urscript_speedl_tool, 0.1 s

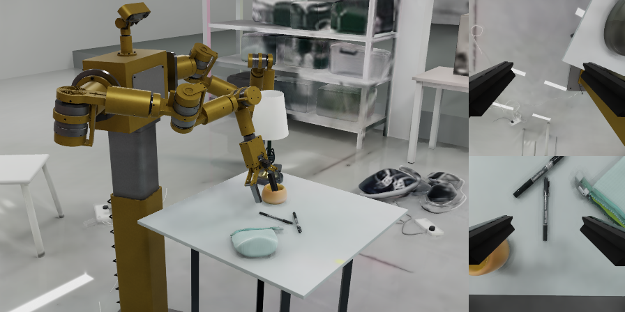R 120 783 1702, 29 95 -14, -60 6 -80, 91. L 142 758 2261, -3 100 3, -33 2 -95, 91. Camera 862, 0 34 94, 100 0 0

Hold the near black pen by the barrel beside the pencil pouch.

speedl(in_tool([-0.001, -0.011, 0.057, 0.00, 0.00, 0.00]), a=5) # right
rq_move(0) # right
speedl(in_tool([0.000, 0.000, 0.000, 0.00, 0.00, 0.00]), a=5) # left
rq_move(0) # left
